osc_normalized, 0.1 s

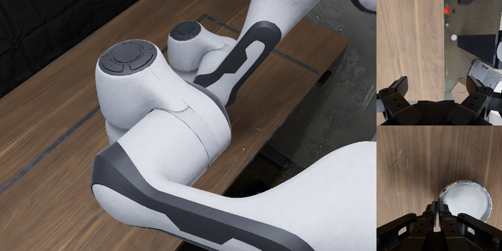R 495 -87 55, -2 -1 -100, -100 0 2, 4. L 331 243 322, -1 2 -100, -100 2 1, 85. Camera 72 457 976, 36 -46 -81, -79 -62 0

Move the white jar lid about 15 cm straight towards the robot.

[-0.090, 0.001, -0.005, 0.000, 0.000, 0.000, 0.99, 0.000, 0.000, 0.000, 0.000, 0.000, 0.000, -1.00]
